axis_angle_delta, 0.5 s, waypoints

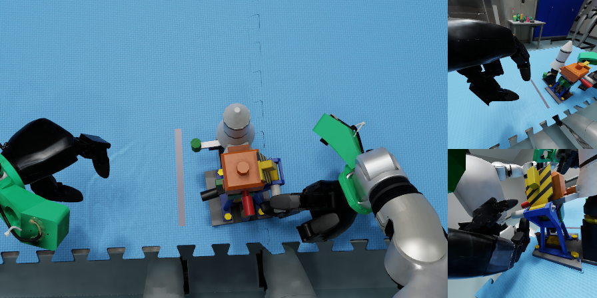R 259 -54 128, -13 94 32, 4 33 -94, 30, tips -3 63 134, -4 101 133, -43 38 56. L 300 201 191, -17 -32 -93, -61 78 -16, 35, tips 10 -65 134, 8 -104 135, -37 -38 67. Camera 79 29 1040, 29 -2 -96, -7 -100 0

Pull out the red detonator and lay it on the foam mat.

right position: -0.6 3.4 0.8; rotation: 0.79 0.23 0.58 1.9; gripper: 3.7; thumb: 0.0 0.0 0.0; index: 0.0 0.0 0.0; middle: 0.0 0.0 0.0
left position: 0.0 0.0 0.0; rotation: -0.56 0.45 0.70 0.1; gripper: 4.1; thumb: 0.0 0.0 0.0; middle: 0.0 0.0 0.0
